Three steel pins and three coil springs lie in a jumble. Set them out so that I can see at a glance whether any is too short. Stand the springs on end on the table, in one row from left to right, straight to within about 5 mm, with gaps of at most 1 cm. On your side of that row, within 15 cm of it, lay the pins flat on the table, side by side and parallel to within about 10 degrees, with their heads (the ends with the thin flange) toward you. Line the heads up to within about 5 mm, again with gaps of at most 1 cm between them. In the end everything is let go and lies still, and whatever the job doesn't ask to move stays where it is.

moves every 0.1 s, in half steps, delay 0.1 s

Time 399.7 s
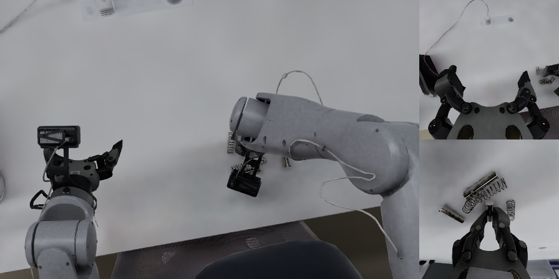C577 R517822313494600497405495532010e561692286 L437762306497560580600497506121e447758186

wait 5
R500474498
R500448498
R524444501500494500500
R551454499500486500500
R553470496500488500500
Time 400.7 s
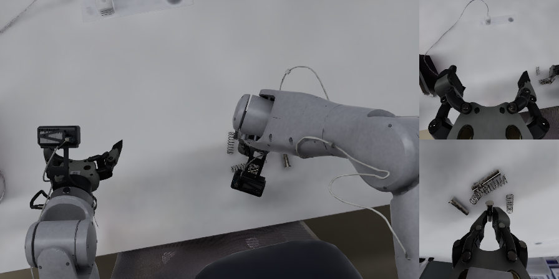C577 R520814311494600496404495528010e564686286 L437762306497560580600497506121e447758186

R557484494500490500500
R566496491500486500500
R555500494500490500500
R543502494500488500500
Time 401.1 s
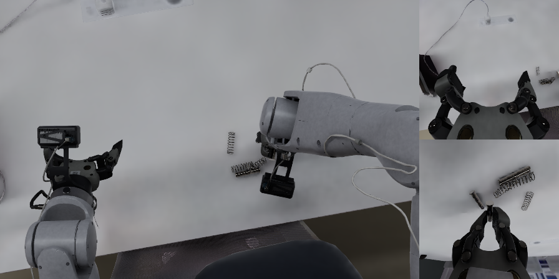C577 R532812310494600495402495518010e572680286 L437762306497560580600497506121e447758186

R539506494500484500500
R531506496500490498500
R523508497500490500500
R520510499500484500500
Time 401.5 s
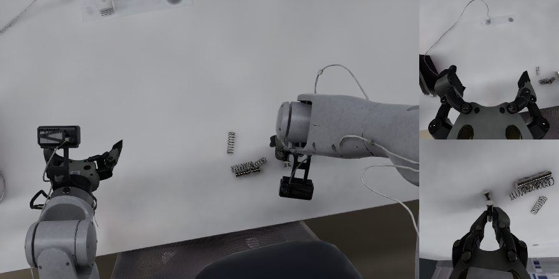C577 R538814308495600495401495509010e575679286 L437762306497560580600497506121e447758186

R518506499500490500500
R510506497500488500500
R510510497500482500500
R510512497500480500500
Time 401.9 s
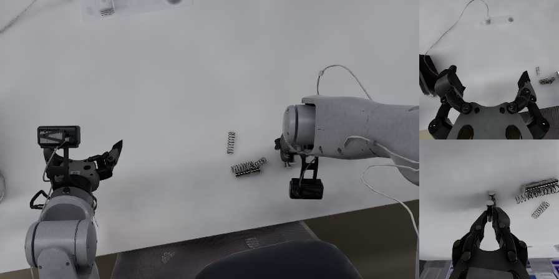C577 R542815308495600495400495499010e575679286 L437762306497560580600497506121e447758186

R508512499500482500500
R504510501500482498500
R502512500500480498500
R500512500500488500500
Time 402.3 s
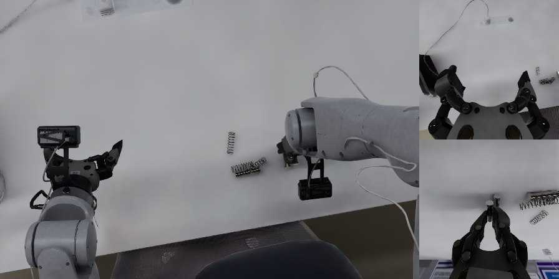C577 R543818308496600494401495485010e574680286 L437762306497560580600497506121e447758186

R502514500e506516503
R502510500
R500504498
hold
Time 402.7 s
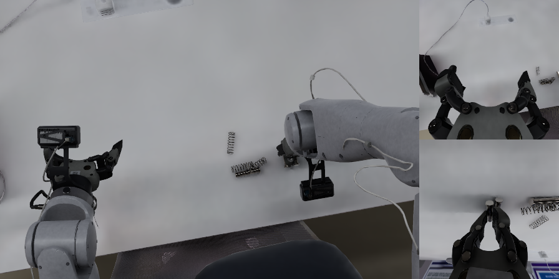C577 R544820307496600494402495481010e574682286 L437762306497560580600497506121e447758186

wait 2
R500504502504500501500
R500508502510500501500
R500506498
R501502494
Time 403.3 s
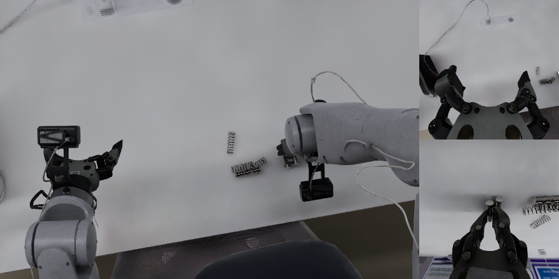C577 R544821308496600498402495481010e574682286 L437762306497560580600497506121e447758186

R500500500500500500506
R500500500500500500506
R500500502500500500505
hold
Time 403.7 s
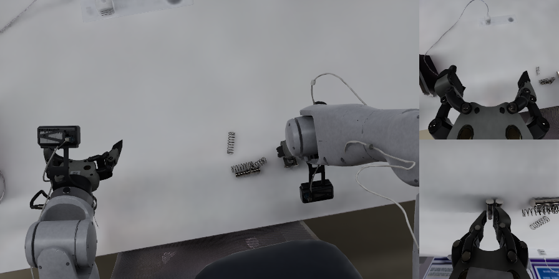C577 R544821308496600498402495481014e574682286 L437762306497560580600497506121e447758186

hold
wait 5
R500474500
R500448500
R473444502504504501513
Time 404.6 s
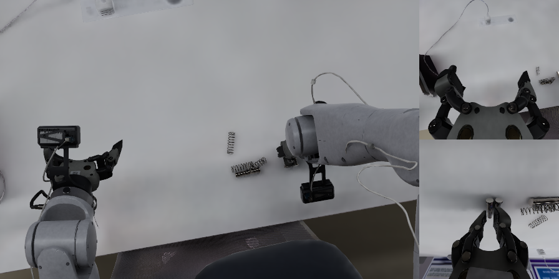C577 R544818307496600498402495481015e574680286 L437762306497560580600497506121e447758186

R445456502508508501513
R444472498506504503508
R442484498506504503500
R434490498508506501500
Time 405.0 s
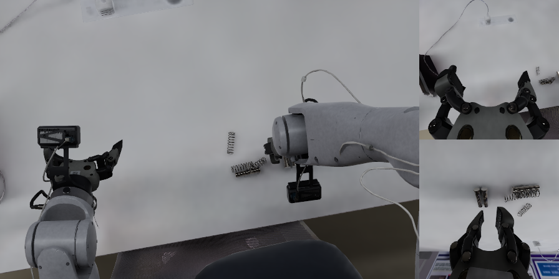C577 R535811308495600502401495485027e572675285 L437762306497560580600497506121e447758186

R434494496508504501500
R436498497508506501500
R434502498508508501500e475526502
R446504496506504501500e481524503
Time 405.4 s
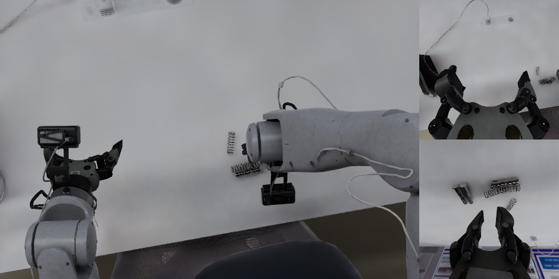C577 R522810308495600508401496490027e567677285 L437762306497560580600497506121e447758186

R454506497506506501500
R460506500508508501500
R468506497506504501500
R478508499506504501500
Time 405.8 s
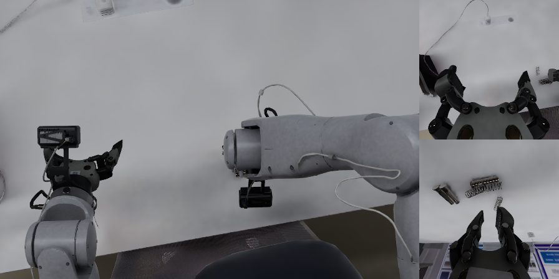C577 R513811309495599514400496494027e563681285 L437762306497560580600497506121e447758186

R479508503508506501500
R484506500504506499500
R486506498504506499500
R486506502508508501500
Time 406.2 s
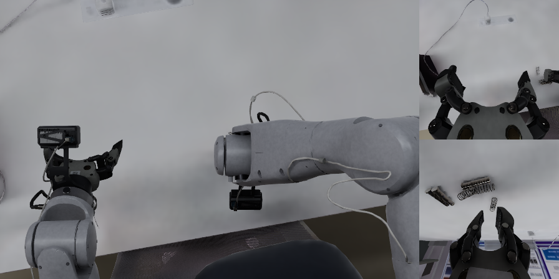C577 R509812309496598518400496498027e560684285 L437762306497560580600497506121e447758186

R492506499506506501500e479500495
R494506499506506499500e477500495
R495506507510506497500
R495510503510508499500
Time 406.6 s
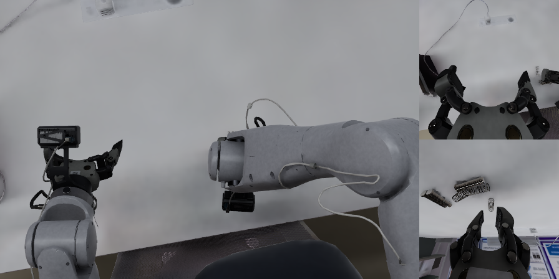C577 R507813310496597524400496502027e557685284 L437762306497560580600497506121e447758186

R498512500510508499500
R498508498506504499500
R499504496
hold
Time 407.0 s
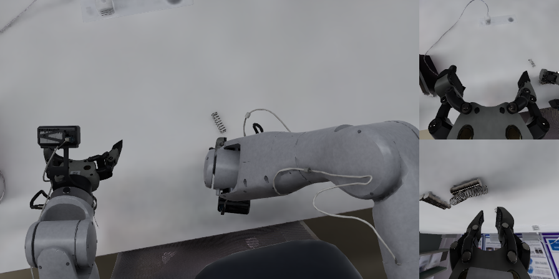C577 R506815311498596529400496506027e555688284 L437762306497560580600497506121e447758186

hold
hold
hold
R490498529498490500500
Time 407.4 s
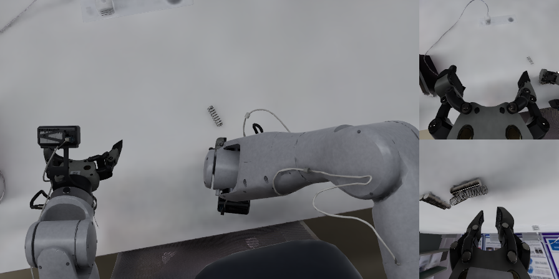C577 R506815311498596529400496506027e555688284 L437762306497560580600497506121e447758186

R482498552496482499500
R489496551500486500500
R490496541500484500500
R489498535498480500500
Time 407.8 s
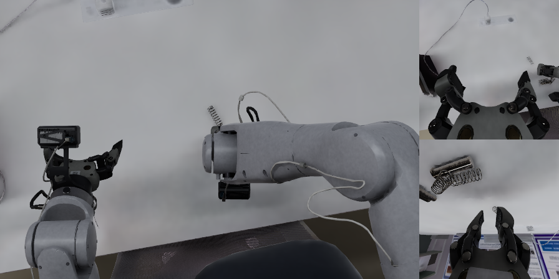C577 R504815318495596527400496495027e553688284 L437762306497560580600497506121e447758186

R493496531500486500500
R495496523498484498500
R493498521496478497500
R497496520500484500500
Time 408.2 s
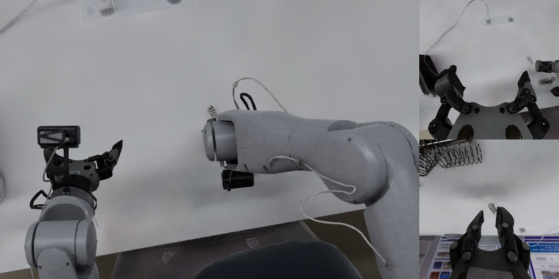C577 R502815323492597523402496482027e551687283 L437762306497560580600497506121e447758186

R500498516500484500500
R498500514496478499500
R500500514498484498500
R500498512500484498500e506506503
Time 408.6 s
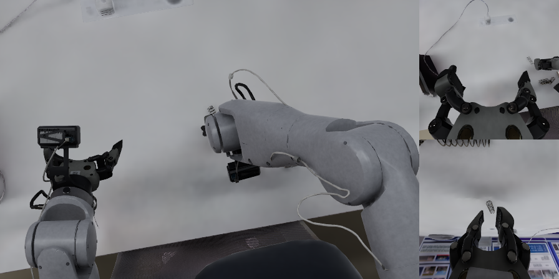C577 R501814325488597521405495469027e550687283 L437762306497560580600497506121e447758186

R497500508498476498500e508506503
R499504510496474499500
R500504512496474497500
R503504507498486498500
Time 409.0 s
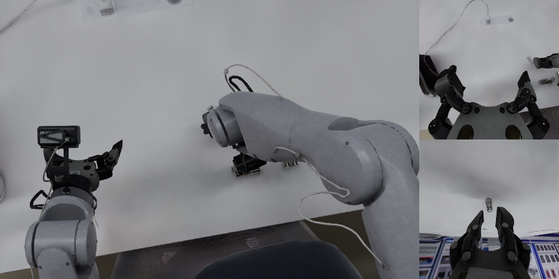C577 R501814327486598517412495454027e551688283 L437762306497560580600497506121e447758186

hold
hold
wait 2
R501516504508500503500
R499530510515500508500
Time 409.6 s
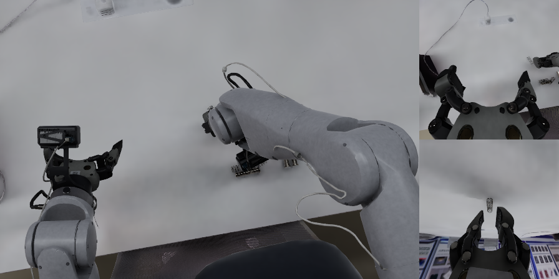C577 R501815328485597517413496450027e551689283 L437762306497560580600497506121e447758186

R501536504509500505500
R502530502
R499520508
R497516506
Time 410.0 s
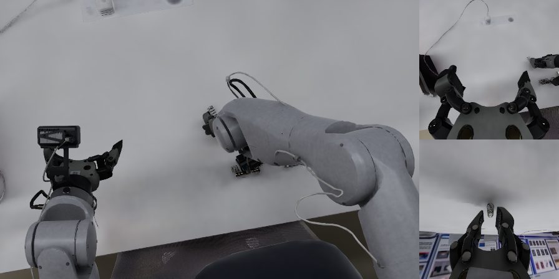C577 R500821330482596523414496450027e551694283 L437762306497560580600497506121e447758186

R498512502
R498508502
R500504502500500500482
R500502502500500500482e508506503
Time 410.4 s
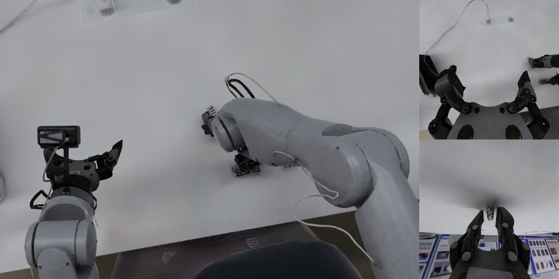C577 R500823331482596523414496450024e550696283 L437762306497560580600497506121e447758186

R500500500500500500489
R502500500498502500493
R502500500498500500493
R500500500500500500494
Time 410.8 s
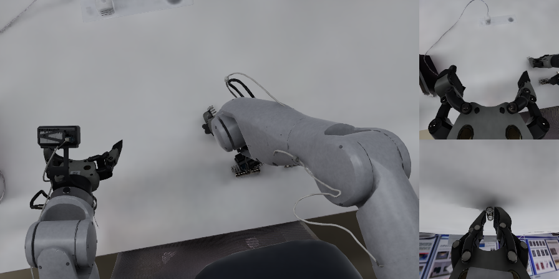C577 R500823331482596523414496450016e551696283 L437762306497560580600497506121e447758186

R500474500
R500448500
R499456506
R499482506
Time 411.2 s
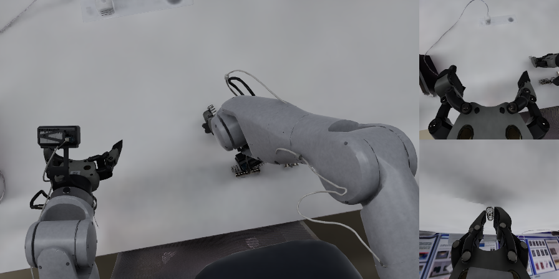C577 R500818330482596523414496450016e552692283 L437762306497560580600497506121e447758186

hold
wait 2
R508494499494516497490
R514490498489532494490
R514488500486536496490
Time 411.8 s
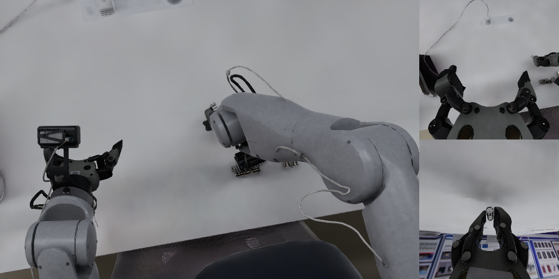C577 R501816330486597521410496457016e552691283 L437762306497560580600497506121e447758186

R514488502488534498490
R518492501488536498490
R518494499486536498490
R516494498486536500490
